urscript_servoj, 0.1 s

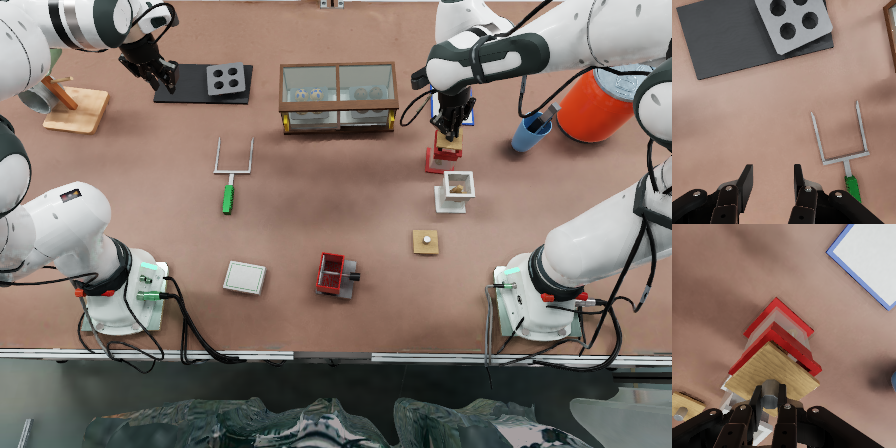R joints 16 4 15 -134 -2 118 -4, 358 -319 145, -27 -20 -94, 60 -80 0, 18. L joints 34 -22 -49 -141 -19 123 14, 427 416 241, 0 0 -100, -25 -97 0, 41. Camera -234 -27 1034, 36 1 -93, 1 -100 -1
servoj([0.2794, 0.0765, 0.2578, -2.3358, -0.0396, 2.0669, -0.0683]) # right
rq_move(202) # right
servoj([0.6016, -0.3822, -0.8527, -2.4564, -0.3325, 2.1505, 0.2463]) # left
rq_move(138) # left

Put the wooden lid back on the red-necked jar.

servoj([0.2704, 0.0621, 0.2552, -2.3791, -0.0255, 2.1144, -0.0998]) # right
rq_move(255) # right
rq_move(140) # left
